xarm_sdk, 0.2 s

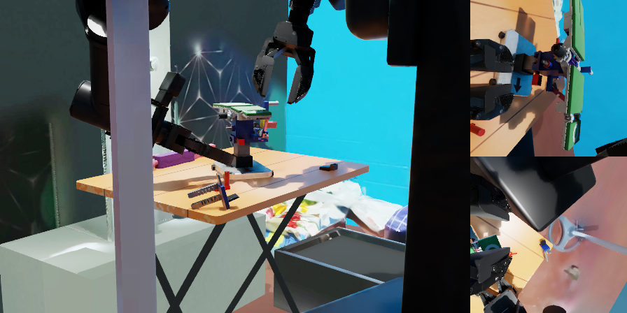R 224 46 193, -26 52 -82, 65 72 25, 46. L 354 87 48, -12 -90 -42, -99 14 -1, 20. Camera -696 858 311, 78 -60 -20, -61 -79 0
right.set_servo_cartesian([224.1, 45.5, 193.1, 163.1, -31.5, 146.7])
right.set_gripper_position(474)
left.set_servo_cartesian([354.3, 86.7, 48.2, -178.6, -65.1, -99.1])
left.set_gripper_position(203)

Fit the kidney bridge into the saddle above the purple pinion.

right.set_servo_cartesian([211.6, 35.9, 185.0, 160.2, -38.4, 142.3])
right.set_gripper_position(468)
left.set_servo_cartesian([354.2, 86.6, 48.2, -178.7, -65.0, -99.1])
left.set_gripper_position(208)
